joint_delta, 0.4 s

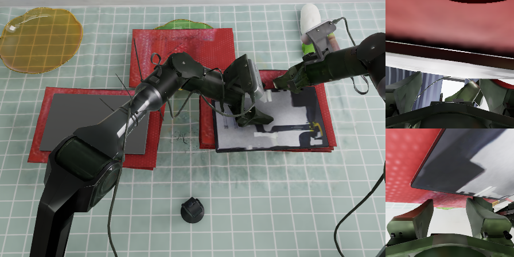R joints -4 113 -88 43 59 -61, 459 -198 143, 33 56 -76, -65 72 25, 54. L joints -33 131 -111 -64 56 79, 391 -140 140, -2 -85 -52, 99 6 -14, 89. Camera -8 1 813, 45 2 -89, 1 -100 -2

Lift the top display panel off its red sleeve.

R500501500500499500501 L494493517498510505501
